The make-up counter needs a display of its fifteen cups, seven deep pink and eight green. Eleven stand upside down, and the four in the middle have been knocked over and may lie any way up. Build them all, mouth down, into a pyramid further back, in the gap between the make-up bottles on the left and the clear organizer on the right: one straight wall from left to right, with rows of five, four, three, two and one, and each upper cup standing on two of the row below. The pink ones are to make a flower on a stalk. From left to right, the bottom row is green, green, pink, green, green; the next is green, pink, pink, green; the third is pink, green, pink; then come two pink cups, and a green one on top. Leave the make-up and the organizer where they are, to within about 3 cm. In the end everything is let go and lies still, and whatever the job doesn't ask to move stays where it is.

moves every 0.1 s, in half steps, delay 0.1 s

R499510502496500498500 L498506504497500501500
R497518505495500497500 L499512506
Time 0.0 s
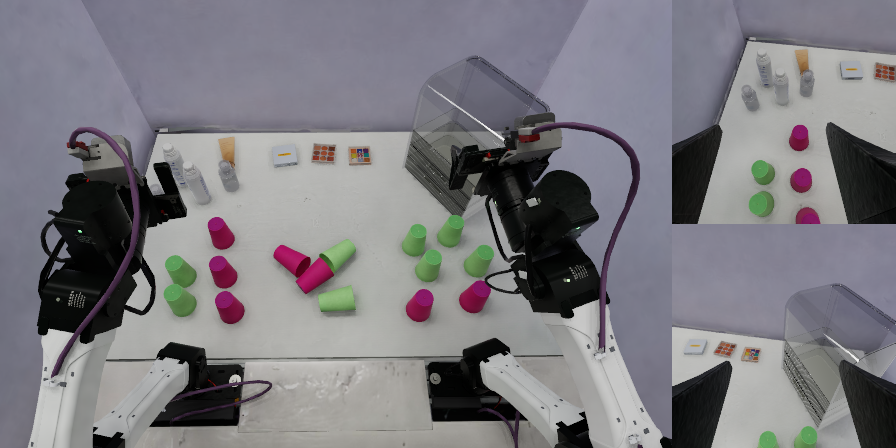C558 R560619367485491599599493514087 L421633353480519596598502520087

R496546514486498496500 L495532515491498500500
R493570519478498494500 L493548523486498502500
R492590523470496493500 L488558530482498500500
R493598521468496494500 L489564533480500500500
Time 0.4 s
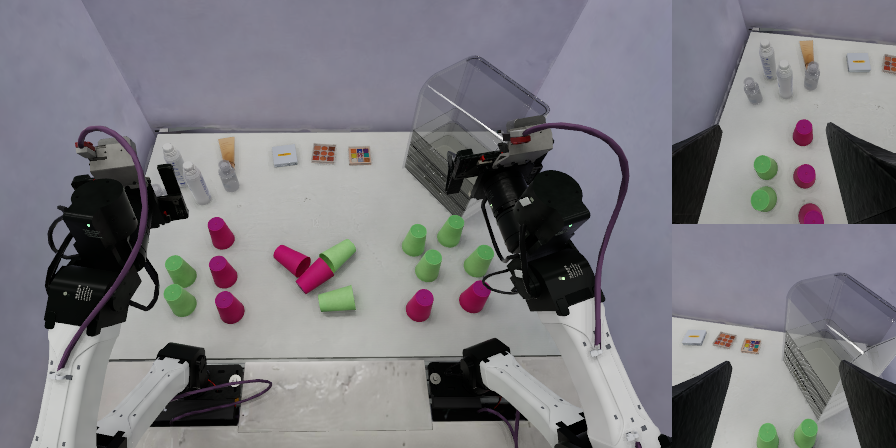C558 R559625368484497599598492516087 L419638355478524594597504522087

R494596517469496495500 L493562530481502498500
R493600515469496496500 L492566527481504498500
R493600510469496496500 L492570527481504498500
R497592507470496497500 L487576527479502497500
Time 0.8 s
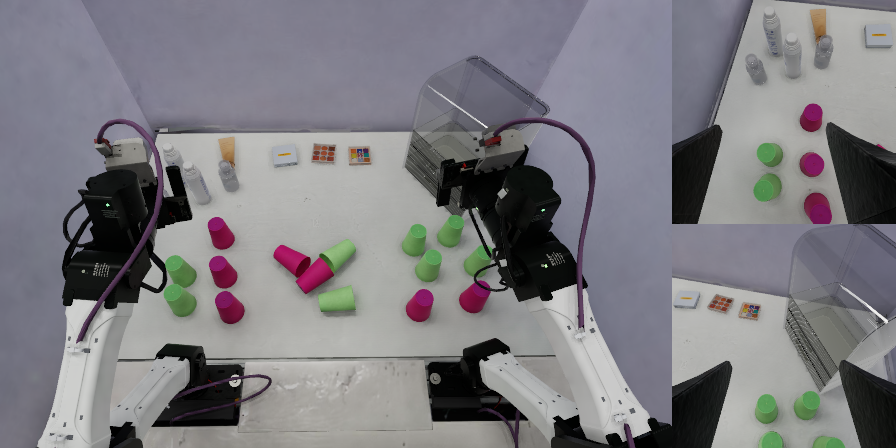C558 R558641372483515597598490519087 L416650359475537589597507524087

R498564504480498500500 L494550522488504497500
R499568502479498501500 L493546521491504496500
R498572499478498501500 L490550517492504494500
R500586500475498502500 L484560519489502495500
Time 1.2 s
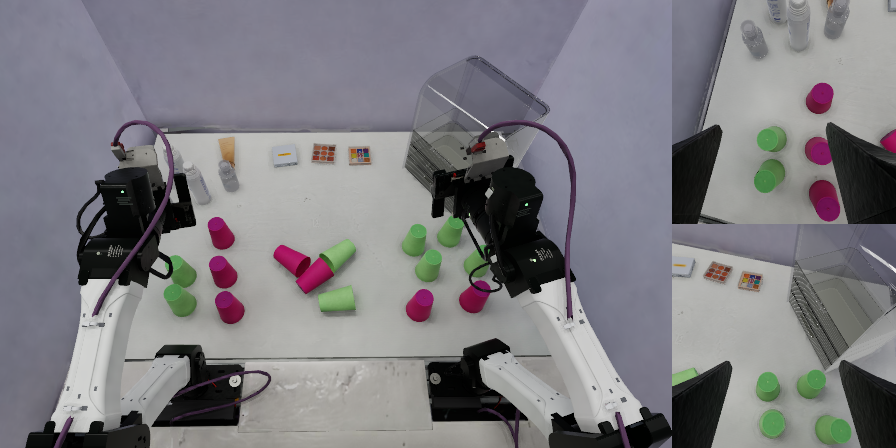C558 R558652373482527595597490521087 L414663362474550583596509525087

R500568500479498501500 L490546517491504496500
R499570497479498501493 L492550516492504494493
R500570496479498501493 L490550513493504492493
R501584494475500502495 L484566510489502490495
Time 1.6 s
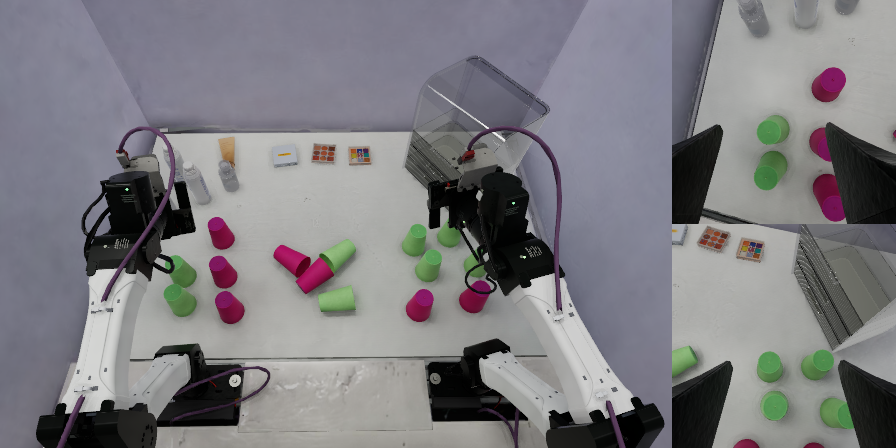C558 R558664372482539590597492523083 L411673362474559577596508526083

R500568496479500501500 L488552512492504494500
R502570492479500501500 L491552509493504492500
R501570489481500502500 L492552507495504491500
R504584486479500503500 L487564505492502489500
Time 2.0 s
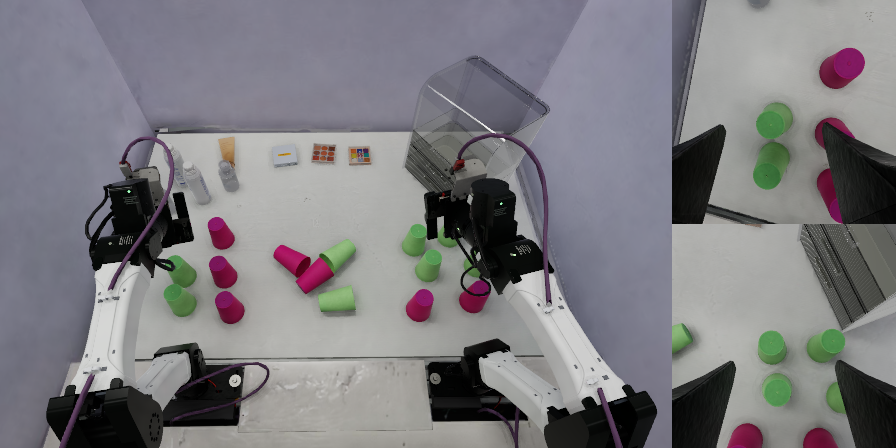C558 R558676371482549585597493524080 L408685361475567570596507528080

R502566492483500503500 L491552505493502490500
R502564492487502505500 L496548505495504491500
R499560493489502504500 L497540505500504491500
R500568491489502504500 L494544504499502493500
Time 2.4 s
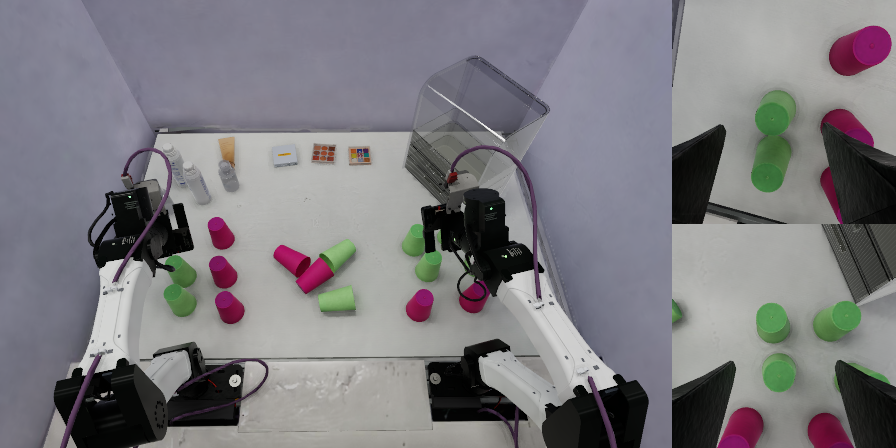C558 R559689368482559579597495525080 L406695359477574564595504530080

R500554496494502504500 L496538505499502493500
R499540502497500505500 L499530506501504494500
R497528505502500505500 L500520509504504495500
R498524508504502506500 L500516509504504495500
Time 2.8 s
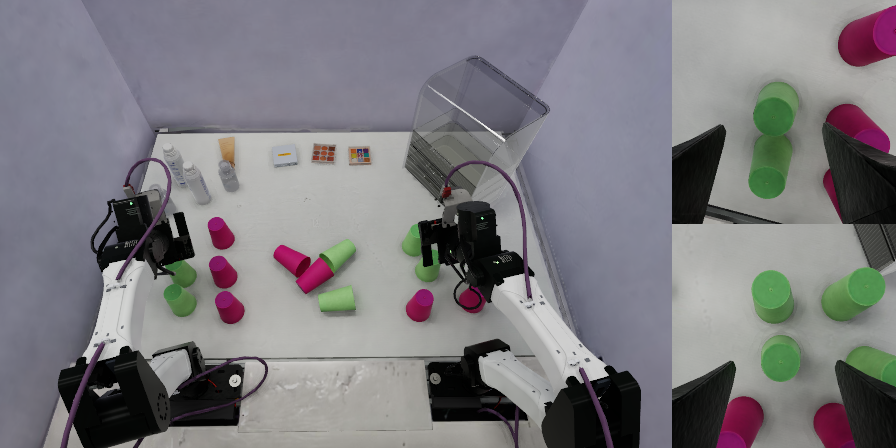C558 R560700365483565574597497525080 L405703357479578559595502531080

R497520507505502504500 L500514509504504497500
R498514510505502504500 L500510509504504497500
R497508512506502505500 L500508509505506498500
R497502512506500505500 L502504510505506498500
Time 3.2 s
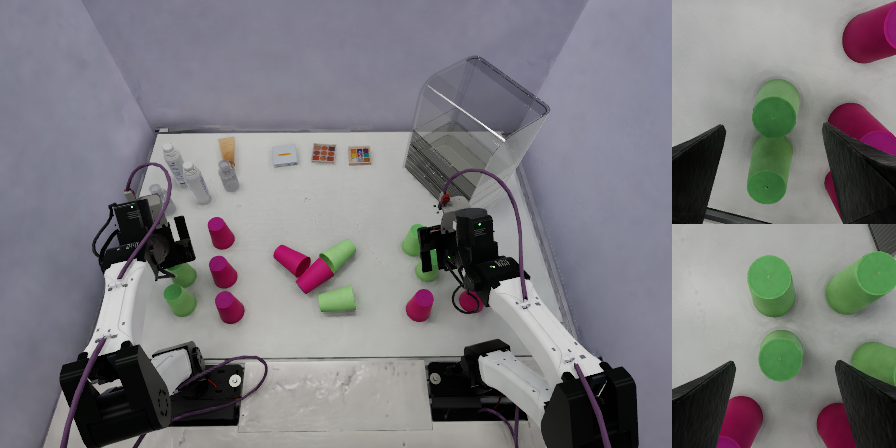C558 R560705364483567573597497525080 L404706357480579558595501532080

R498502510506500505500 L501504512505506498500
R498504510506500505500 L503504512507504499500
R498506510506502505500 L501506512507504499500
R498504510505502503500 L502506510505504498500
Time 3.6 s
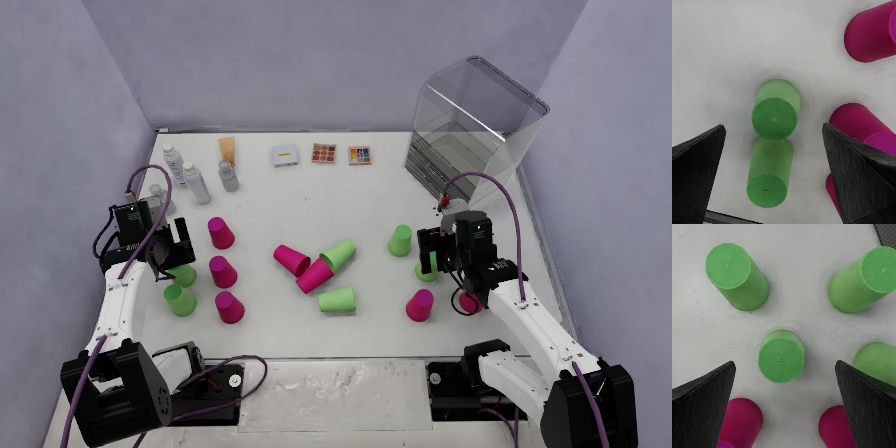C558 R560707364482567572597498525080 L404708356480579558595501532080

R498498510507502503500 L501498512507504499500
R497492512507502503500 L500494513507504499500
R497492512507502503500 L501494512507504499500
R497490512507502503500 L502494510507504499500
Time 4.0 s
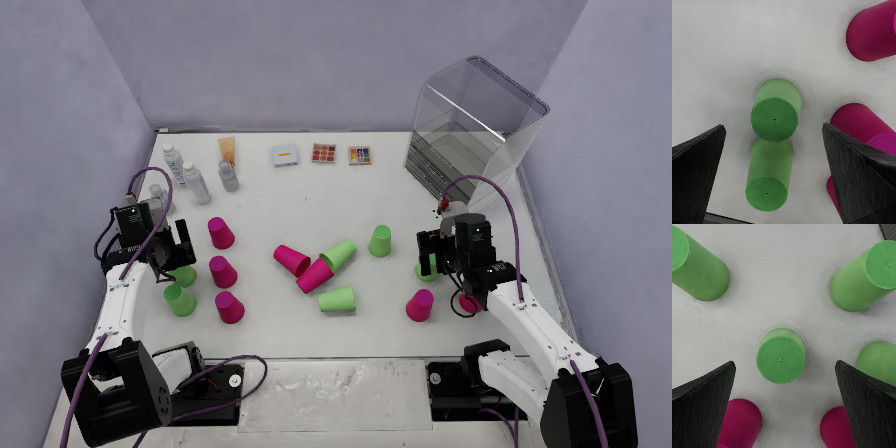C558 R560709363482567572597498525080 L404709356480579558595501532080

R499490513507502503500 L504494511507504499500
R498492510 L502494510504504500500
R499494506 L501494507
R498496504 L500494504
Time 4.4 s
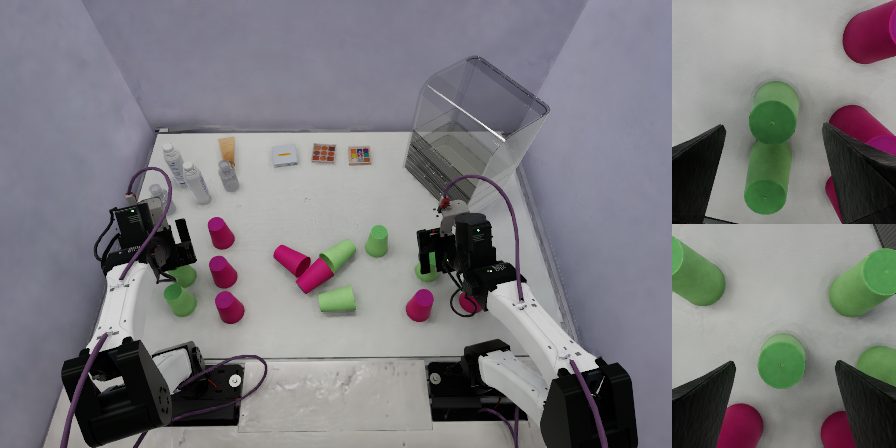C558 R560708365482565574597499525080 L404708357481578559595500531080

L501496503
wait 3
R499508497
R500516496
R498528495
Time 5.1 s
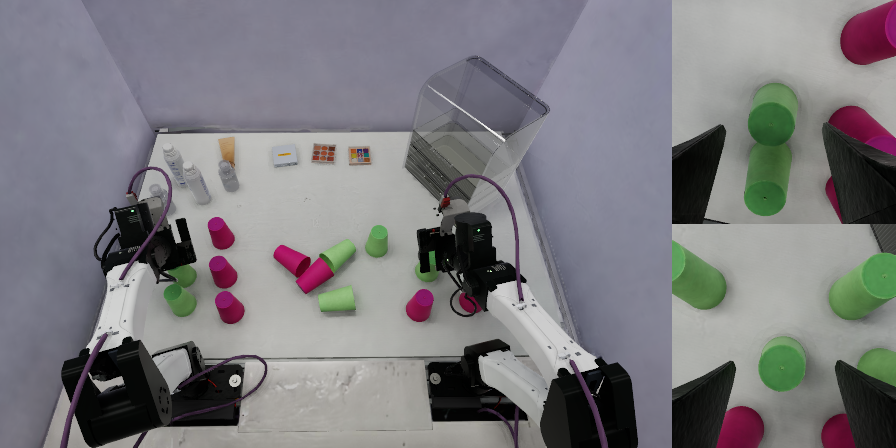C558 R560708365482564575597499524080 L405708357482578560595499530080

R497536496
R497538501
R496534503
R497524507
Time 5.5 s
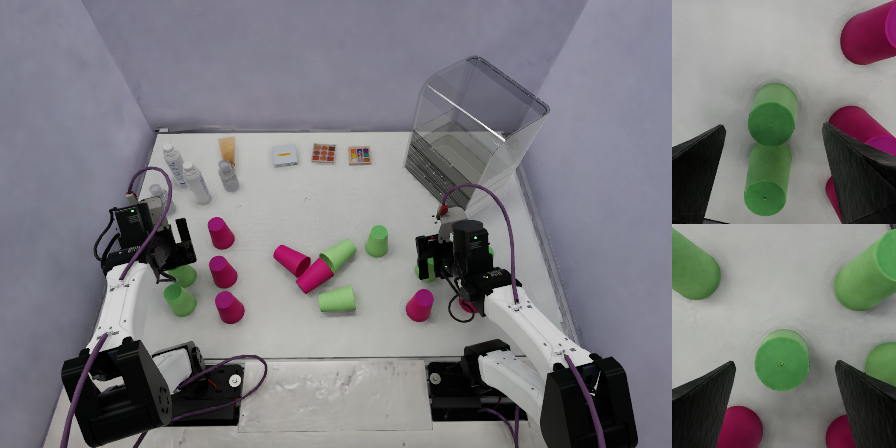C558 R560714363482565573597500524080 L405708357482578560595499530080

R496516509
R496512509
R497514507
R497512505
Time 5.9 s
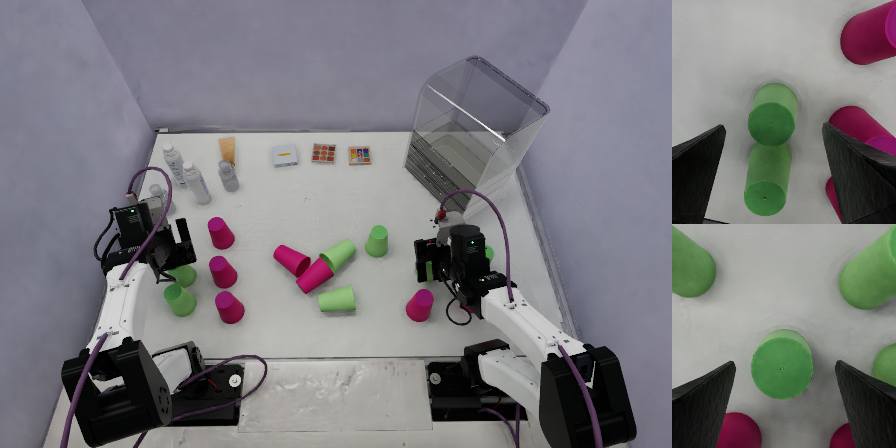C558 R560717364482565574597500524080 L405708357482578560595499530080

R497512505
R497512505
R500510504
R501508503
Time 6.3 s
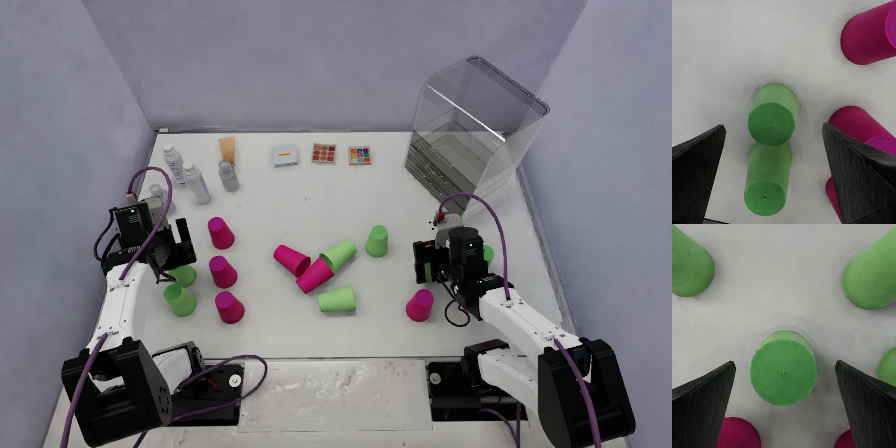C558 R559720364481565574597500525080 L405708357482578560595499530080

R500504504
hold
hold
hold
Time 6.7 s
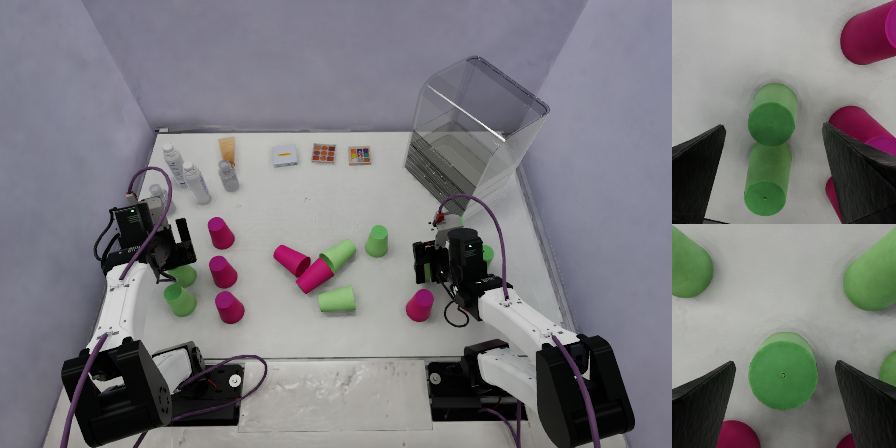C558 R559720364481564574597500525080 L405708357482578560595499530080

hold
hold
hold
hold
